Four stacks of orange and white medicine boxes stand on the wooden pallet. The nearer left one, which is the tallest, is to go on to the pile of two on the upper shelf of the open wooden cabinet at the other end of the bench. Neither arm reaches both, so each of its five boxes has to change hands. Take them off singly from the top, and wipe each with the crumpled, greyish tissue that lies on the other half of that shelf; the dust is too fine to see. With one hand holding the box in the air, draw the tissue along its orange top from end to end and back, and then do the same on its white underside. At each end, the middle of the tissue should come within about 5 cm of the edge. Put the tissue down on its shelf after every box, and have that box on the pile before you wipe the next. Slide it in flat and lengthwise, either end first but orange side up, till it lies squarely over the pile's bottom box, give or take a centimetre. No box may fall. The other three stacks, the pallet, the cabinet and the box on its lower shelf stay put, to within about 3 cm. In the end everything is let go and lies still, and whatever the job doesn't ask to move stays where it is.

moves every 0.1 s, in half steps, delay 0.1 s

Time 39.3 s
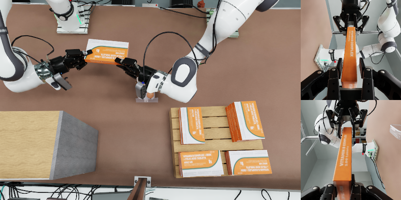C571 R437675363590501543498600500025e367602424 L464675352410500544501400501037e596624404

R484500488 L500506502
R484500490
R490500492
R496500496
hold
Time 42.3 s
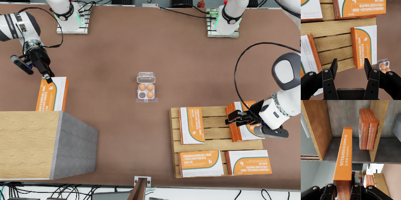C571 R394681326553496415501600495025e363589454 L589688284466593488406466507057e618608411

R496532354506506500490 L667524398481480444500
R498530354508506498490 L640550404483484452500
R498526356508506498490 L612574413485488460500
R499518380508506496490 L570576436489492472500
R498510404508506496490 L545566455493496480500
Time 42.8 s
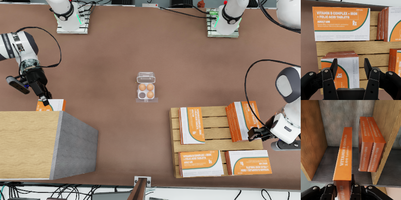C571 R394683301552496415499600494025e365595435 L614696269493597477400492497057e618615404

R495508442508506496490 L527534471496498484500
R491506470508508496490 L524506481496500488500
R492506490508508496490 L524486487496500488500
R490504498508508496490 L524482491496500490500
R490504500508506496490 L524484493496500490500
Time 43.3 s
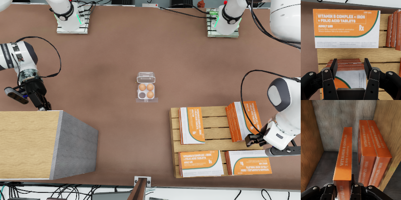C571 R394684291552496415499600495025e366599428 L616704265497597475400495496057e617620400

R490504500508506496490 L524488495498500490500
R494500502506506496490 L518490498498500492500
R496496502504504496490 L510494500
R498494504 L504496500
R498494504
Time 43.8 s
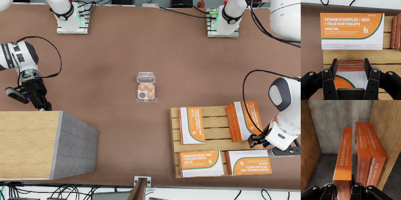C571 R394685291550498413501600498025e366599428 L619703264501597474400500497057e616620400

R496494504
R496494504
R496496504
R498498506
R498502506
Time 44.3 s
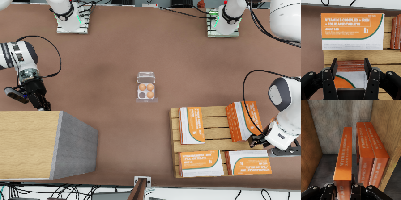C571 R393684290550498413501600498025e366599429 L619703264501597474400500497057e616620400

R500502506
R500502504
hold
hold
hold
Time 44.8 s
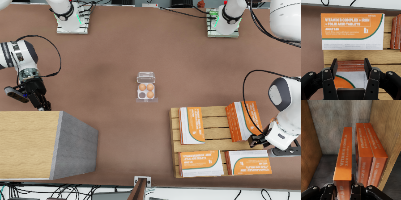C571 R393685291550498413501600498025e366599429 L619703264501597474400500496057e616620400

hold
R502506502 L502510502
R500514502502498500490 L502518504
R500520502 L506540504500496500500
R500524500 L506556504
R502520498 L506558504
R502516496 L502554500500496500500
R502514494500498500520 L496538496
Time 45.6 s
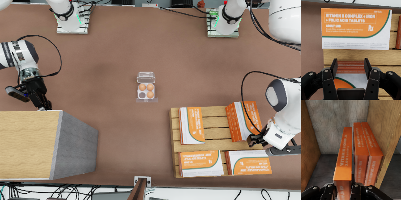C571 R393686292549499413501600500025e366599429 L621709265502597474400500495057e616621400

R502512494500498500520 L494524494
R502512494500498500520 L492514492
R502512494500498500513 L494510492
R500512494 L494510492
R500510494 L494510492
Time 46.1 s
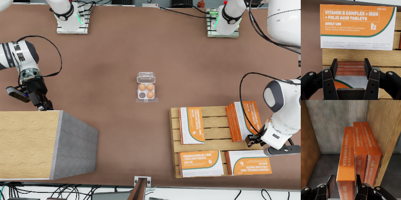C571 R393687292550499413502600499044e366599428 L621711265502597474400501493057e616621399

R500506494 L494510494
R500502496 L496508494
L496504494
L498500494
L498498494
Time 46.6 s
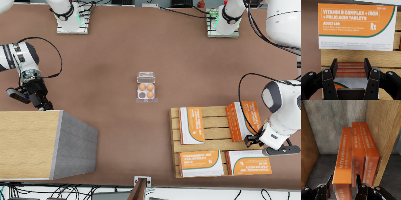C571 R393688291550499413501600499044e366600427 L620713265502597474400501493057e616622399

L498494508
L499492522
R502496512 L497492546
R507492524 L496492568
R513492552 L496490590
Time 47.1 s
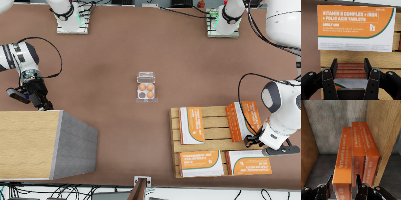C571 R393688291550499414501600499044e366599427 L620713265502596473400500494057e615621400

R522490577 L497488604
R524488585 L501488602
R524486581 L503492598
R516484562 L506494578
R509484542 L508496560
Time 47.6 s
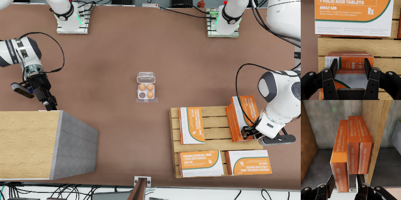C571 R396690299552501414502600502044e366597431 L618713275501596473400499493057e615613406

R507484528496504502490 L507496546
R505484520496504502490 L509496538
R504484516496504502490 L507494534
R504486514496504500500 L507494532
R502488510 L505494530
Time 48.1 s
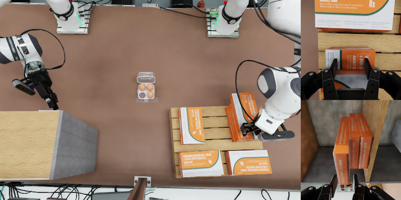C571 R397689303551500414501600501034e366596434 L618713278501596473400500493057e615610409

R500494506 L505496524
L504500516
L502502506
R498502496
R498502496 L500504494
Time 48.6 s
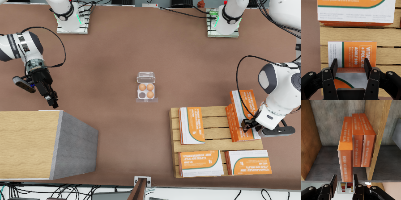C571 R397687304550499414501600500034e366595436 L619712282502597474400500493057e615608411

R500502496500500500470 L500496492
R500502496500500500470 L500488492
R500502486500500500470 L500464488
R499502474500500500486 L500440486
R499502456 L502416498496496508500
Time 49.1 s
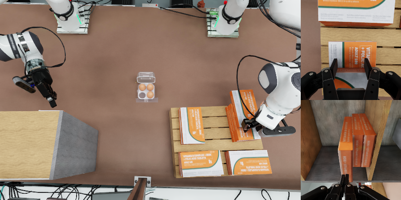C571 R397687304550499414501600500004e366595436 L619711282502596473400500494057e616607412

R500504438 L504400514494494516500
R500510424 L507422544489488528500
R500518416 L508448570485484540500
R502522420506500500496 L508474590481482546500
R502522428506500500514 L509488598477484549500
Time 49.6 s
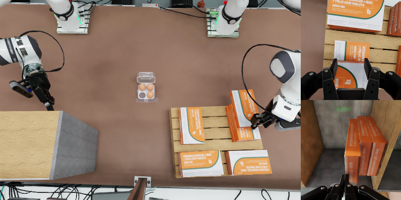C571 R397684296550497413500600497004e366597432 L621697285493594466402488486057e619600421

R505522446508500500500 L507488600477484547500
R503520464508500498500 L505484600475484547500
R503520476508500498492 L504478596473484545500
R504518482508500498486 L506476592473484543500
R502518482508500498486 L510474590473482541500
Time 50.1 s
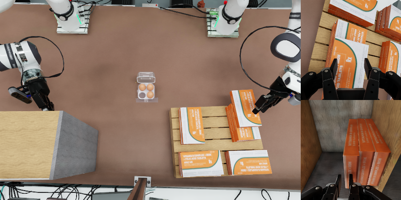C571 R397685291550497413500600497012e367599428 L623697302471582451413456477057e626591437

R502518482508500498500 L510470586473482541500
R504514484 L510468582471482541500
R504512488 L510466580469482543500
R502506508502498500506 L508462578469482545500
R501502526500498500506 L510456576467482545500
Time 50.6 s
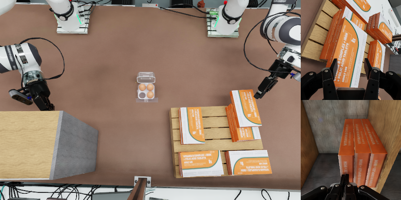C571 R397687289550500413501600500004e367600427 L626698321459563434434430473057e630587452

R492496568498498504525 L512452574465482545500
R485490608498498510519 L514450574463480545500
R455488603493498530529 L516458564463480545500
R426482584487496550516 L517464556463478543500
R403480551484496566518 L519484536463476543500
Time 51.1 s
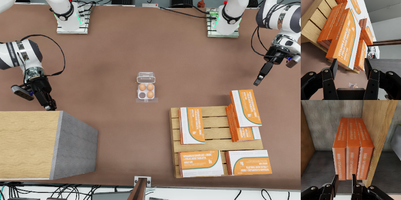C571 R394691297549505413491600500039e366598430 L627697337452540422461410478057e634586463

R395486523484496572508 L523502519463474541500
R398492509482494574515 L524530497463472539500
R404498498484494576508 L531560477467472535500
R406502490484492576515 L537578463473474527500
R406504486486492576508 L543590453479476521500
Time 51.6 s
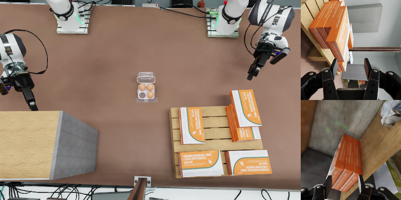C571 R374691296544519412448585493055e363595435 L624701343456510411494401492057e635588454

R404506484486492576515 L545578451482480512500
R402512483486492576508 L543560453486484504500
R399516481486492576515 L537534455488488498500
R399520479486492578508 L533512457488490494500
R399522477488492578515 L531496461488492492500
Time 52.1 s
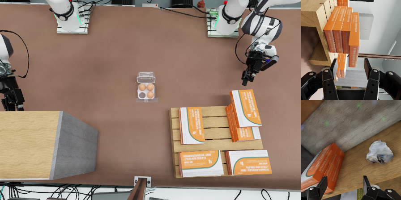C571 R357692292534530411418556487073e362596434 L626713342460503408503400495057e634594431

R399522475488492578508 L529490465488492492500
R415526464490492572512 L529490469490492492500
R431528456490492568505 L529490469490492492500
R457530453491494552500 L523494475492492494500
R479528453493496540500 L516500484494496496500
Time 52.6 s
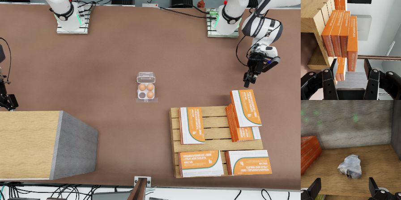C571 R341696285521536409402512482089e362600427 L629711338463501407501400499057e635595428

R491520466497496524500 L506506492
R493510480498498516500 L502508496
R490500492498498510500 L500506498
R486494502496500508500
R486492506496500508500 L498496502
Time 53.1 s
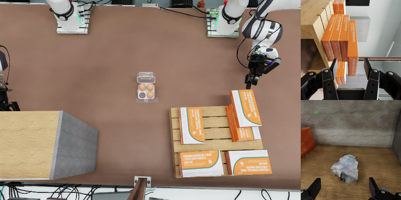C571 R341700280519538409402504481089e364603422 L630713337463500407500400500057e635597426

R486494508496500508500 L498494502
R492494508 L498494502
R498496506 L498494502
R502498506 L498494502
R504498506 L498494502
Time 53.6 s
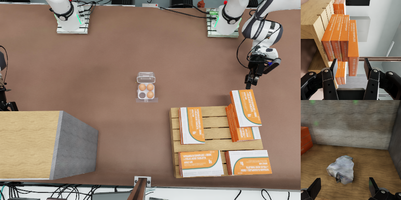C571 R339699280517537409402500481089e364603422 L630713337463500407500400500057e635597426

R504498508 L498494502
R502498506 L498494502
R502496506 L498494502
R502494504 L498494502
R502492502 L498494502
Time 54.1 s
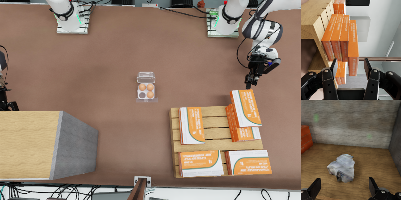C571 R339700281517537409402500481089e364603422 L630713337463500407500400500057e635597426

R502492502 L498494502
R502494502 L498494502
L498496502
L498498504
hold
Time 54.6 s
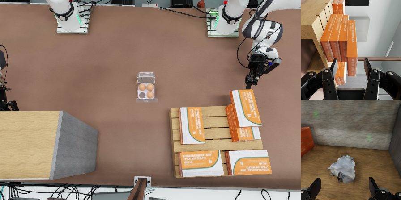C571 R339698281518537409402500481089e364603423 L630712337463499407500400500057e635596426

hold
hold
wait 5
R504504482 L496502486
R507506464 L491502472
R516510432 L483500444
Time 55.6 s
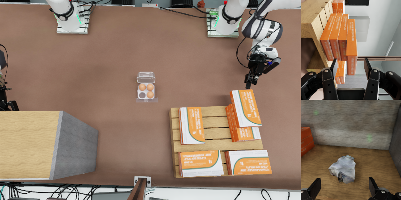C571 R340698281518537409402500481089e364603422 L629712337463500407500400500057e634596427

R521516401 L474500419
R521526395 L470500417
R519536399506502498500 L472504425
R510536426508502498500 L485512448
R501530452506502498500 L495516468
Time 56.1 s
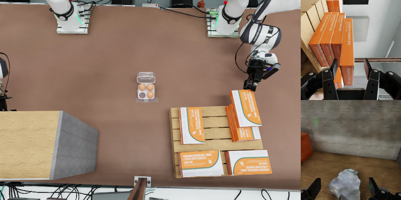C571 R344697269519534408402499479089e365608416 L624709327463499407499400501057e632596426

R495522470506502498500 L501522480
R494516482506504498500 L504524486
R494512486506504498500 L504524486
R494514488506504498500 L504522486
R498514488506502498460 L502522486502498502460
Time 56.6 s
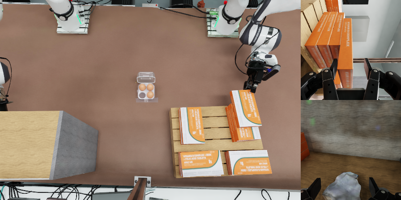C571 R344699265519535408402500480089e366611413 L624709325463499407500400501057e631597426

R500514490504500500460 L502520488502498500460
R502510494504500500460 L502514492500500500460
R500506496502500500460 L502506496500500500460
R498502500500500500460 L504500500500500500474
R498502504500498500460 L504498504500500500474
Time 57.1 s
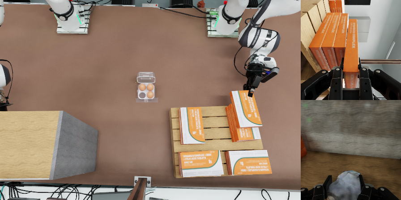C571 R344701264518537409402501481054e366613411 L624712323464500407500400500026e631598423

R498502504500498500460 L504498504500500500474
R498502504500498500460 L502498504
R500502504 L502498504
R500502504 L502498504
R502502504 L500498504
